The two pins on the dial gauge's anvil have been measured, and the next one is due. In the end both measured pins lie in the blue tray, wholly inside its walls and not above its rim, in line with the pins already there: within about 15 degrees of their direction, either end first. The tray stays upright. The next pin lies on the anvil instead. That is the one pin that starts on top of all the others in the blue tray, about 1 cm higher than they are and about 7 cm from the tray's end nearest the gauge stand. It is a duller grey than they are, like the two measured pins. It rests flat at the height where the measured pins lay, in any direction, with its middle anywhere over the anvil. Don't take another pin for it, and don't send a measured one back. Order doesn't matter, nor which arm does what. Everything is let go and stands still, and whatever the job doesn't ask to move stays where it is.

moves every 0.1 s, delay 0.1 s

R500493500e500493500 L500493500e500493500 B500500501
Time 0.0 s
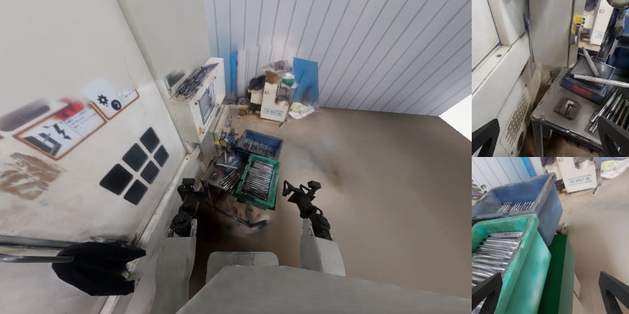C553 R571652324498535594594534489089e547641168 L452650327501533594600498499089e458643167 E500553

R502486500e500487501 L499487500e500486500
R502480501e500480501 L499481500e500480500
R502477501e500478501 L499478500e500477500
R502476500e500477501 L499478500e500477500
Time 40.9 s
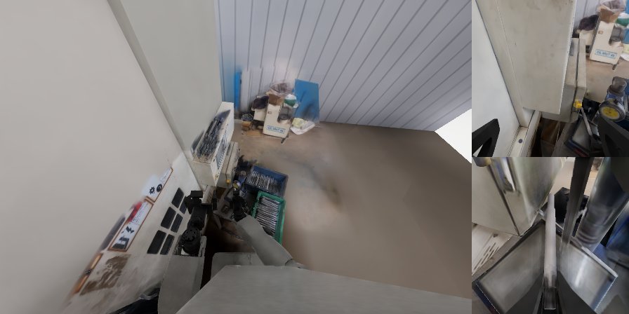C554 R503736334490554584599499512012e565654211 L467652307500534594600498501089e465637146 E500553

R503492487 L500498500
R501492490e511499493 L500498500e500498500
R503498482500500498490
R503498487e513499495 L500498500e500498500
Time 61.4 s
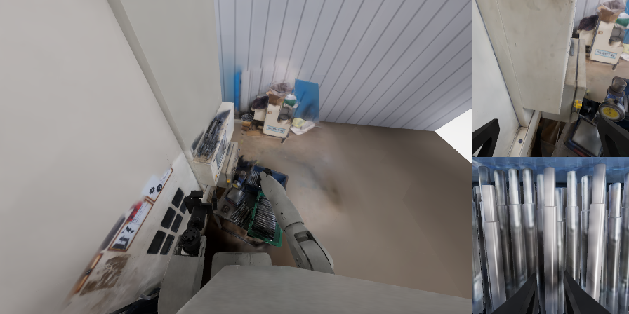C554 R555735354509597522593500463025e565648240 L467652307500534594600498501089e465637146 E500553

R500497501 L500498500
R500498500 L500498500
R500498500
R498490503501500500500
R496482505502501499500 L500498500
R487477510505501499500
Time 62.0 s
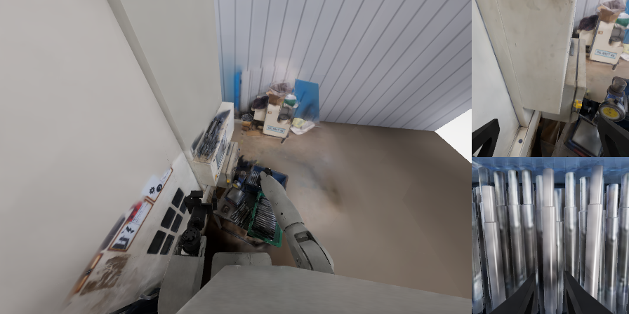C554 R555733355510597523593499462026e564648239 L467652307500534594600498501089e465637146 E500553

R480477513508501498500 L500498500
R475481512508500498500 L500498500
R472485508507499498500
R477488506506499498500
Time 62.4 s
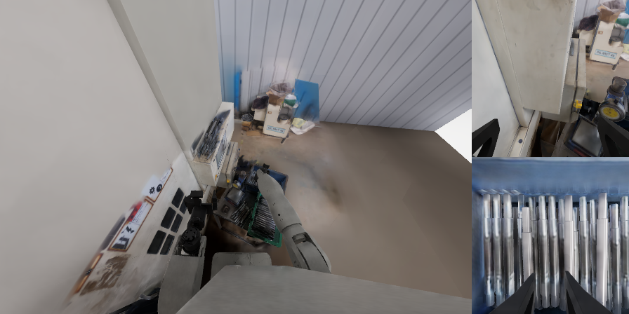C554 R550726359513594532592500461026e562648238 L467652307500534594600498501089e465637146 E500553

R482491505505499498500e499498499 L500498500
R490494503503499499500e502498500 L500498500
R497496502 L500498500
R504497502 L500498500
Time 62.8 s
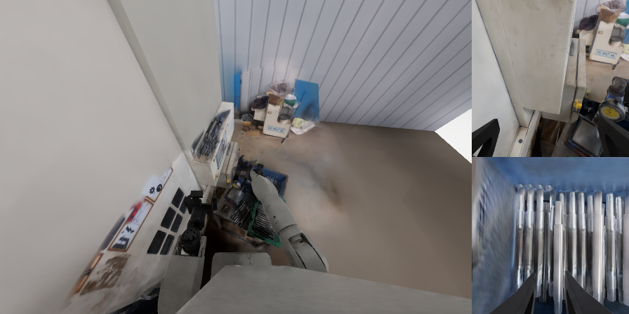C554 R542724360514592537593500463026e560649237 L467652307500534594600498501089e465637146 E500553

R503497501
R500497501
R499497501
R499498501 L500498500
R499498500
R499498500
R499498500 L500498500
R499498500 L500498500
hold
L500498500
R500498500 L500498500
R500498500
R500498500
R500498501
R500498501
L500498500
R501497500
R500498500 L500498500
L500498500
hold
R500498500 L500498500
R500498500
R502505501496500502500 L500498500
R504512501491499503500
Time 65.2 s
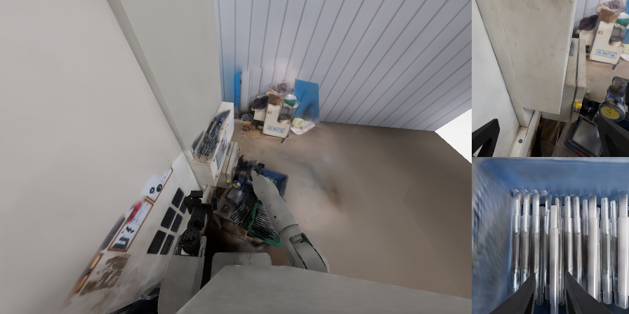C554 R543724360514592537593500463026e561648238 L467652307500534594600498501089e465637146 E500553

R504514502492499503500 L500498500
R501510503495500502500
R498508501 L500498500
R497508500
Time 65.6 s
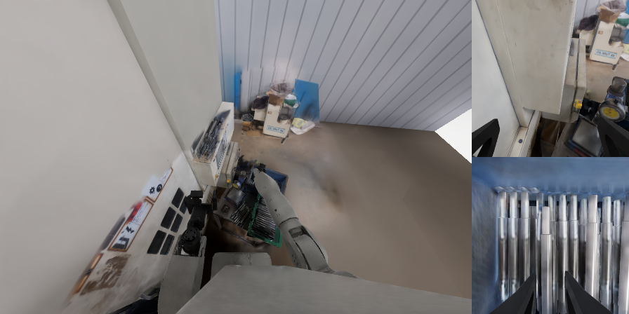C554 R546729362512595529593499463026e561646243 L467652307500534594600498501089e465637146 E500553

R497508499 L500498500
R498508499e507497504
R499507499e507497504 L500498500
R503506502
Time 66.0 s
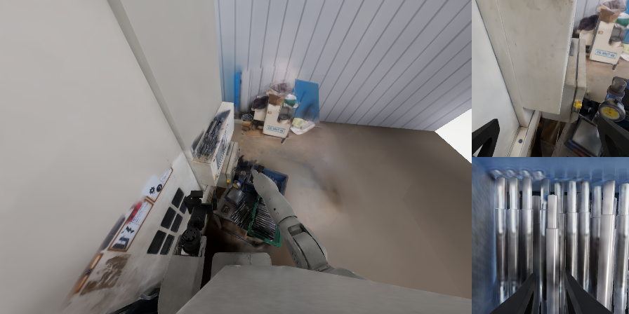C554 R543734360511596528593500464026e561646245 L467652307500534594600498501089e465637146 E500553

R507502502
R505500500 L500498500
R503499500
R502499500 L500498500
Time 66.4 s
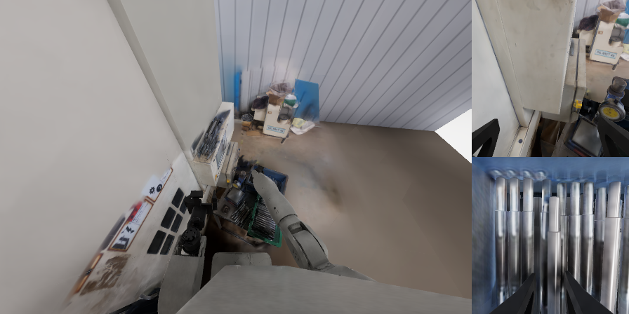C554 R544735361511595528593500463026e562645246 L467652307500534594600498501089e465637146 E500553

R502499500
R502499499
R501499500 L500498500
L500498500
R500498500
R500498500
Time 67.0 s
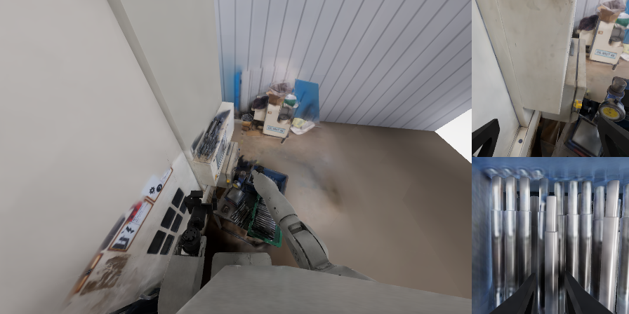C554 R544735361511596528593500463026e562645246 L467652307500534594600498501089e465637146 E500553

R500498500
R500498500
R500498500
R500498500 L500498500
R500498500 L500498500
hold
R500498500
R500498500 L500498500
R500498500
L500498500
L500498500
R500498500 L500498500
R500498500 L500498500
R500498500
hold
R500498500500500500473
R500498500500500500473
R500499499500500500486
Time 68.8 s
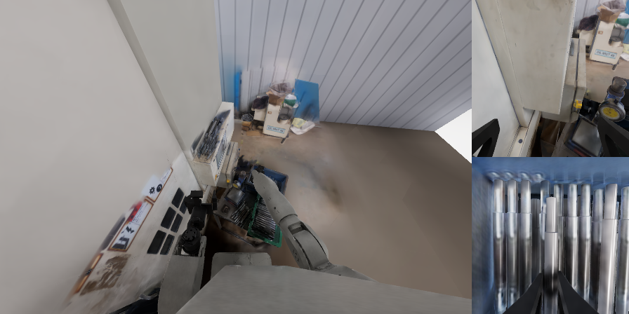C554 R544734361511595528593500463013e562645246 L467652307500534594600498501089e465637146 E500553

R500499499500500500489 L500498500
R500499499500500500489
R500499499500500500489
L500498500
L500498500
R500491500 L500498500
R500483501501499500490
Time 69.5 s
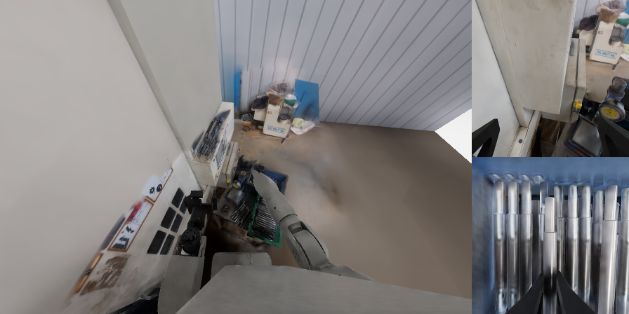C554 R544734361511595528593500463011e562645246 L467652307500534594600498501089e465637146 E500553

R501472504503498499490 L500498500
R501465507505497498490
R501456510508495496490
R501450513511494495490 L500498500
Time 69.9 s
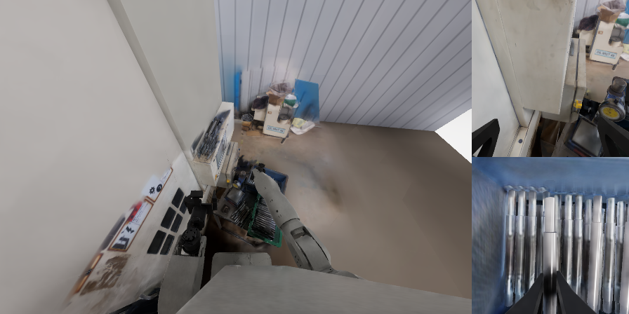C554 R545725362512594533594500466011e564647242 L467652307500534594600498501089e465637146 E500553

R498446506515491494490 L500498500
R496445498517488493490 L500498500
R491461475515487495490
R487477456513486496490 L500498500
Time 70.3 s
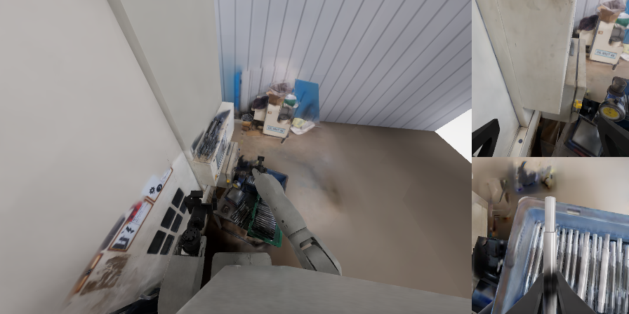C554 R542704364512584553598498480011e572650232 L467652307500534594600498501089e465637146 E500553

R485493443508488497490e523508441
R483502438503489498490e515505443 L500498500
R480504439500491498490
R475504440499490499490 L500498500
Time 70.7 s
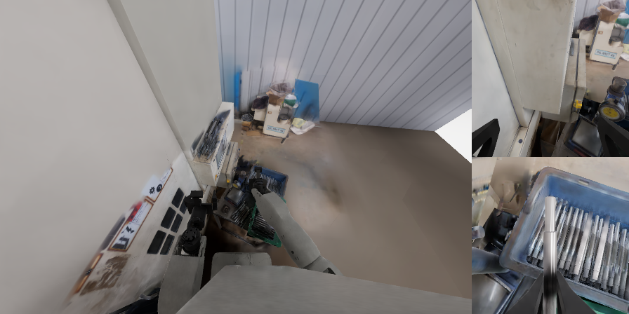C554 R536702342506578563600496496011e582654212 L467652307500534594600498501089e465637146 E500553

R477507444499490499490 L500498500
R478509446498490498490 L500498500
R473515452497490497490e502496472 L500498500
R467519458497489496490e495497480 L500498501
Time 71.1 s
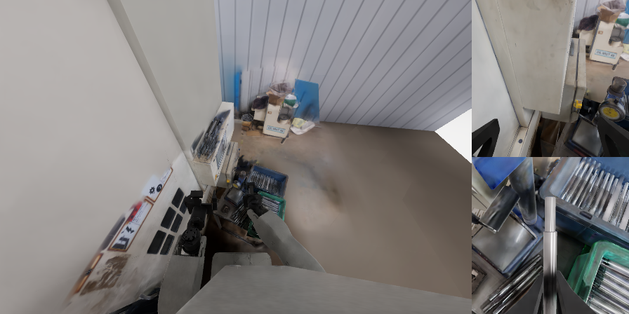C554 R525707319499579561599493510011e586653198 L467652307500534594600498501089e465637146 E500553

R460525474494488496490
R456529489492487495490
R465526512493489493490 L500498500
R474520528494491491490 L500498500
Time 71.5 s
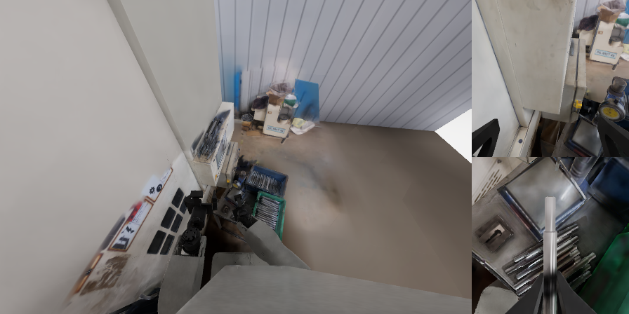C554 R510721306494586551595489530011e583654198 L467652307500534594600498501089e465637146 E500553

R479514532495493492490
R481510530495494493490
R484507525496495495490e487495541
R486506521497496496490e491494537
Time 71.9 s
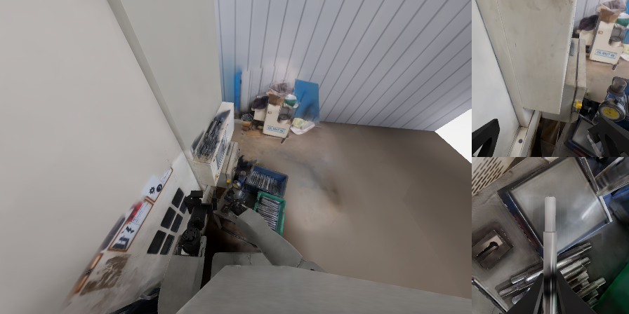C554 R503729316499590543590482540011e575654213 L467652307500534594600498501089e465637146 E500553

R494500516499498497490 L500498500
R500495511
R498493505
R497495501
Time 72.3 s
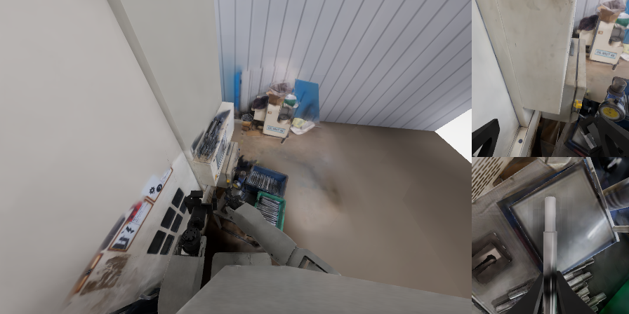C554 R502731320501591541588480543011e573653221 L467652307500534594600498501089e465637146 E500553

R496495501
R496495501 L500498500
R497495501 L500498500
R498496501
R500497501
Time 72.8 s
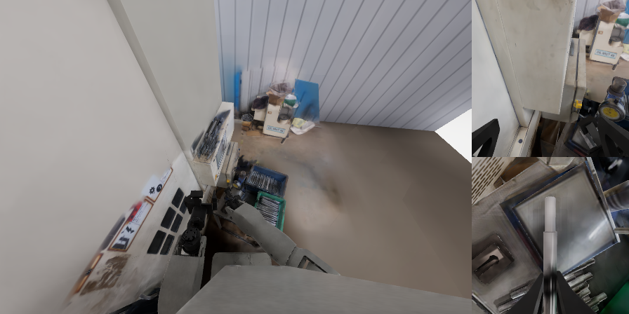C554 R501731320501591541588480543011e573653222 L467652307500534594600498501089e465637146 E500553

R500498501 L500498500
hold
L500498500
L500498500
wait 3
L500498500
hold
R500498500
L500498500
R500498500
hold
R500498500 L500498500
hold
hold
R503500505
R505502512 L500498500
R506502515
R506502516e509494520
R504502512e510494519 L500498500
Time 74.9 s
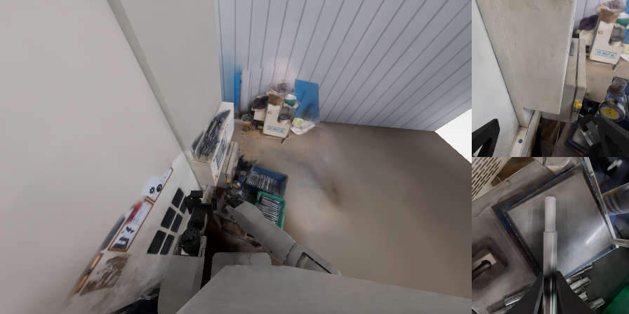C554 R502733323502592540588480543011e573652225 L467652307500534594600498501089e465637146 E500553

R506502512 L500498500
R508504510 L500498500
R504506504
R503507502
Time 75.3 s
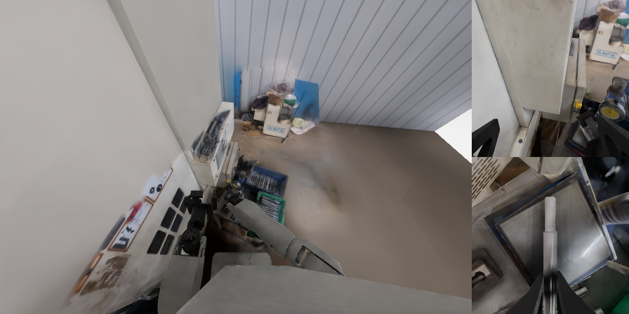C554 R503734326501591541588479543011e575651229 L467652307500534594600498501089e465637146 E500553

R501506501e507495510 L500498500
R501502502e508495510
R501498505
R506497506 L500498500
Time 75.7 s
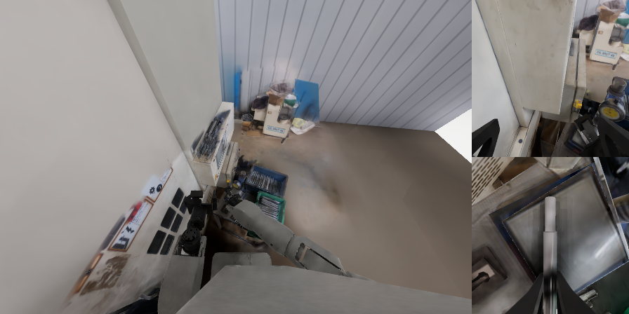C554 R501737325500591540588480544011e575651232 L467652307500534594600498501089e465637146 E500553

R505498503
R504498502
R505499503
R504499502 L500498500
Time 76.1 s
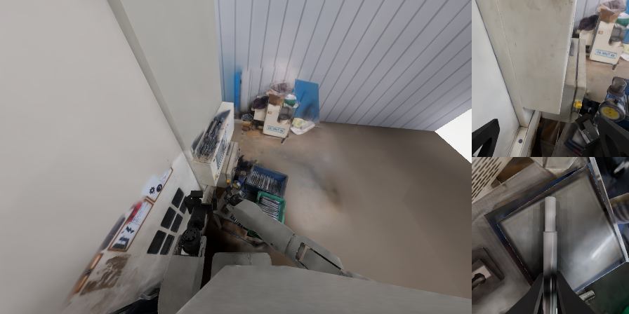C554 R502737325501591541588480544011e576651232 L467652307500534594600498501089e465637146 E500553

R503498501
R501498501 L500498500
L500498500
hold
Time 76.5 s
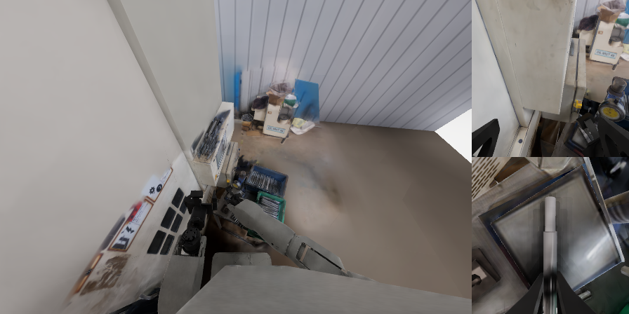C554 R503737326501591541588480543011e576651232 L467652307500534594600498501089e465637146 E500553

R499498500
R499498500
R499498500 L500498500
R499498500 L500498500
R499498500 L500498500
R499498500 L500498500
R500498500
R500498500
R500498500 L500498500
R500498500
R499498500 L500498500
R500498500
R500498500
R500498500
R499498500500499500516 L500498500
R500498500500499500516
R501497500500500500514 L500498500
R501499499 L500498500
R501500498
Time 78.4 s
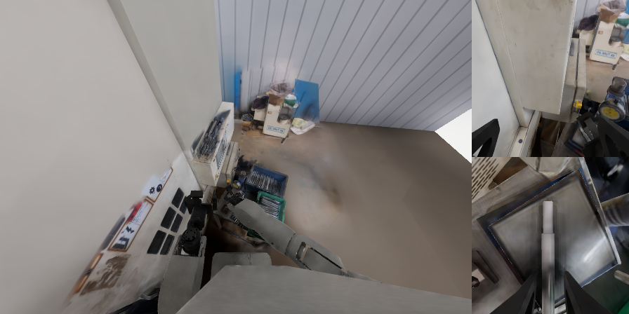C554 R503736326501591542588479543026e576651232 L467652307500534594600498501089e465637146 E500553

L500498500
hold
R498493496502499500500
R495488492505498500500 L500498500
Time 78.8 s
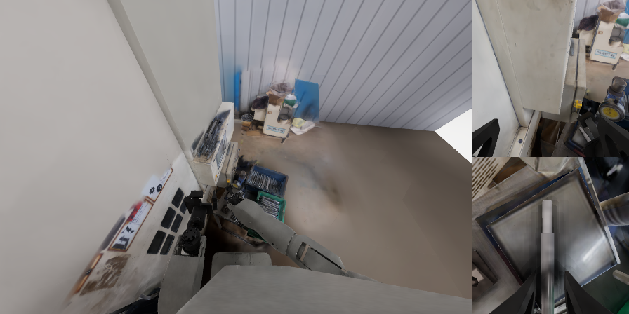C554 R503736327501591542588479543026e577651232 L467652307500534594600498501089e465637146 E500553

R496484485507498501500 L500498500
R499484477507498503500
R506481473505498505500e532500478 L500498500
R513479473503499505500e537498478 L500498500
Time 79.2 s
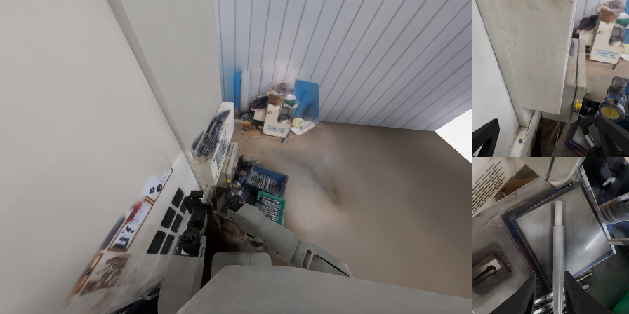C554 R501729321496587550587479544026e582652226 L467652307500534594600498501089e465637146 E500553

R517479478502500505500 L500498500
R515479482502501505500 L500498500
R511482484500500505500
R509484485500500504500 L500498500
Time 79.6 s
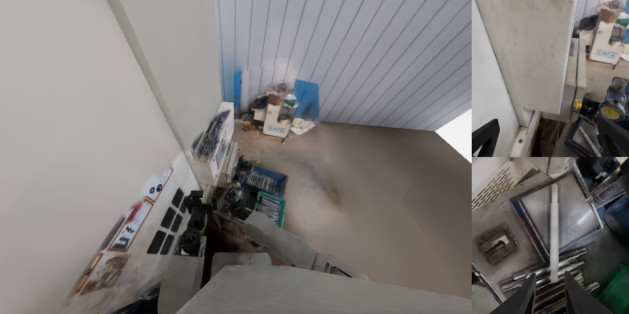C554 R505722312489585552588484544026e594651219 L467652307500534594600498501089e465637146 E500553

R506490491 L500498501
R503496496 L500498501
R500499499
R499498500
